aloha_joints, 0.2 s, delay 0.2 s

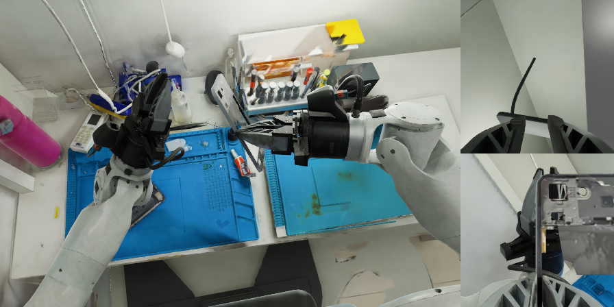R joints -103 -37 95 -124 75 38 40, 323 -75 321, 25 96 -9, 78 -25 -58, 4. L joints 81 -63 -57 -92 -80 -30 -55, 414 39 367, 37 -50 78, -93 -23 29, 17. Camera 99 -12 834, 36 -6 -93, -16 -99 0
[1.422, -1.102, -0.988, -1.607, -1.394, -0.524, -0.952, 0.21, -1.805, -0.650, 1.659, -2.157, 1.315, 0.668, 0.695, 0.05]

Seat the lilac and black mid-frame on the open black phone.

[1.483, -1.097, -1.028, -1.658, -1.376, -0.609, -0.897, 0.22, -1.675, -0.625, 1.506, -2.102, 1.303, 0.673, 0.706, 0.00]
